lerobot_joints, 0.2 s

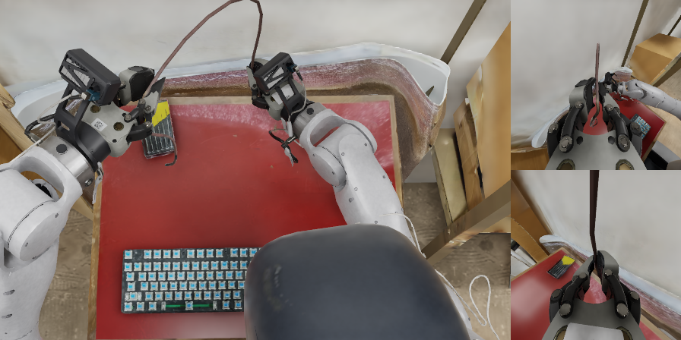R joints -55 -91 72 -73 -81 -18 17, 635 9 218, 81 57 -14, 58 -82 -1, 5. L joints 51 -53 -91 -123 20 -8 -63, 475 155 514, 70 -69 -18, -70 -71 0, 4. Camera 79 66 1284, 32 -4 -95, -12 -99 0
{"right_j1.pos": -55.1, "right_j2.pos": -91.3, "right_j3.pos": 72.2, "right_j4.pos": -72.5, "right_j5.pos": -81.1, "right_j6.pos": -17.6, "right_j7.pos": 16.8, "right_grip.pos": 4, "left_j1.pos": 50.9, "left_j2.pos": -53.5, "left_j3.pos": -91.5, "left_j4.pos": -122.7, "left_j5.pos": 20.1, "left_j6.pos": -8.0, "left_j7.pos": -63.5, "left_grip.pos": 4}

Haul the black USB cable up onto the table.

{"right_j1.pos": -55.5, "right_j2.pos": -90.4, "right_j3.pos": 73.7, "right_j4.pos": -79.0, "right_j5.pos": -79.5, "right_j6.pos": -17.7, "right_j7.pos": 21.9, "right_grip.pos": 0, "left_j1.pos": 52.5, "left_j2.pos": -53.8, "left_j3.pos": -91.4, "left_j4.pos": -122.8, "left_j5.pos": 20.9, "left_j6.pos": -8.7, "left_j7.pos": -62.5, "left_grip.pos": 0}
